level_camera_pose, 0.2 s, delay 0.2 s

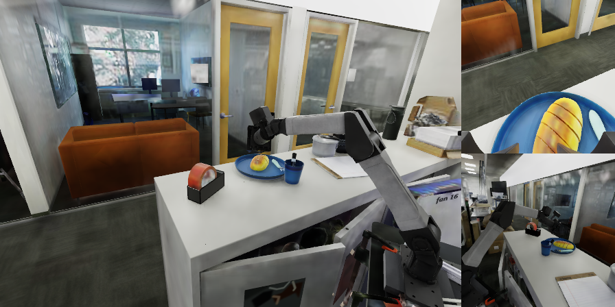R 116 345 907, -10 46 88, 99 7 7, 48. Camera 434, 1 37 93, 100 -2 0
R529586477490546588599507507048

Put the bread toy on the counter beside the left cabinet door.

R532592477514549586597511478074
